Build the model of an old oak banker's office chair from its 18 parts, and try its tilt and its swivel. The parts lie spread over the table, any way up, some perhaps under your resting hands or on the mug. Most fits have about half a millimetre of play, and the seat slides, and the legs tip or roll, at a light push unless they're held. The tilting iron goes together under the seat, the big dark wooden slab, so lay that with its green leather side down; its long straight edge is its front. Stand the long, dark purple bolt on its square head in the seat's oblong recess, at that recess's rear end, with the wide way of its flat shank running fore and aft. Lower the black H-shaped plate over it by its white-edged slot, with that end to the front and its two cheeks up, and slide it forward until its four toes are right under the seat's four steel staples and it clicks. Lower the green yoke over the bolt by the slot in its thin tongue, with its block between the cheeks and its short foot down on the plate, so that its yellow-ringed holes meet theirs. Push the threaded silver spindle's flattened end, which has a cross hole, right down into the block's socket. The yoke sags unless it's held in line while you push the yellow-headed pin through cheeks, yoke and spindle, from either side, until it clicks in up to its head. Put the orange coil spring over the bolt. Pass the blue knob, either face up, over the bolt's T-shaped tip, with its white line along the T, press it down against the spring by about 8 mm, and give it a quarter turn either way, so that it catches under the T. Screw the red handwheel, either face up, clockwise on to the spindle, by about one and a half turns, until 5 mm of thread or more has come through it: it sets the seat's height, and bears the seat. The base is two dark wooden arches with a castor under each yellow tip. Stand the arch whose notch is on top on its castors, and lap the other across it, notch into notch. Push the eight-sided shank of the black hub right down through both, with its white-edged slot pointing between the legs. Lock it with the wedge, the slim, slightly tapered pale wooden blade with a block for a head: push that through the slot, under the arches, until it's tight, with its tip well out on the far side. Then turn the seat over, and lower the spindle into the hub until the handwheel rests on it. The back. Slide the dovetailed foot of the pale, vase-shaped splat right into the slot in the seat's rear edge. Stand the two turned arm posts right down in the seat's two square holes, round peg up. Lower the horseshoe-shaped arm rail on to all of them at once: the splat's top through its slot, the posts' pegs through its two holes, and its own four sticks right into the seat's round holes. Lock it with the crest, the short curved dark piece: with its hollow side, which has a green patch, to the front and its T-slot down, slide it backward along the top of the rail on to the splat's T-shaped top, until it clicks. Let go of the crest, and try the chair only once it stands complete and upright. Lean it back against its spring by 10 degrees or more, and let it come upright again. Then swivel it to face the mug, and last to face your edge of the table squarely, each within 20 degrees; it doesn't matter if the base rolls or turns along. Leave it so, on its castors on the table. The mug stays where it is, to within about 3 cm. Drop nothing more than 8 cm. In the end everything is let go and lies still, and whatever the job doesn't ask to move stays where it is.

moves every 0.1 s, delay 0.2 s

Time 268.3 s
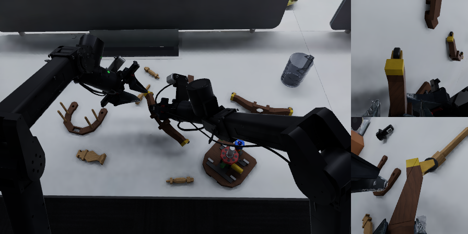C557 R478650358421543543559571539026 L472646365567572516568431525035

R499495502 L501498498
R500495502 L501499498
R500495502 L501499498
R500495502 L501499498
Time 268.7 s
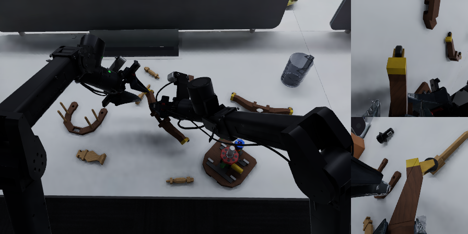C557 R478650358421542544559571539026 L472646365568572516567431526035

R500495502 L501499498
R500495502 L501499498
R500495502 L502499498
R499496502 L501499498
R499496501 L501499498
R500496501 L501499498
R500497501 L501499498
R500497501 L501499498
R500497501 L501499498
R500497501 L502499498
R500497501 L501499498
R500498501 L501499498
L501499498
L501499498
L501499498
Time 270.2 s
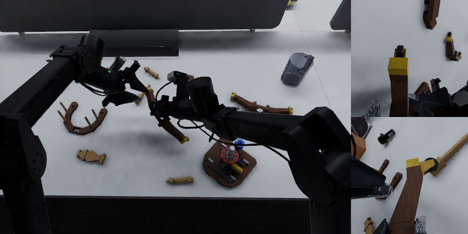C557 R478649359420541544559571539026 L472646365568572516567431526035

L502499498
L501499498
hold
hold
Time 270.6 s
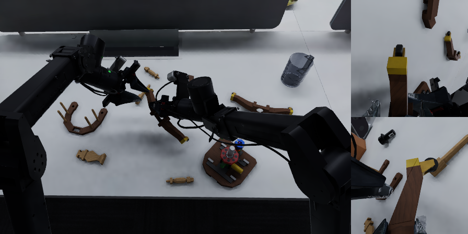C557 R478649359420541544558571539026 L473645365568571516567430526035

L504507500499501497500
L508512502499502496500
L508513502499502496500
L507510502
L507507501
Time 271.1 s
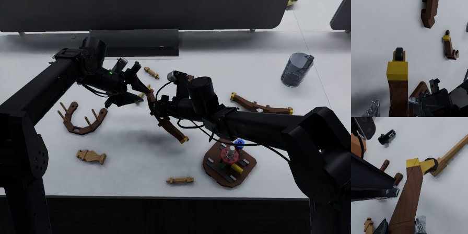C557 R478649359420541544558571539026 L474648366571569514565429526035

L508507501
L506506500
L505506501
L505506501
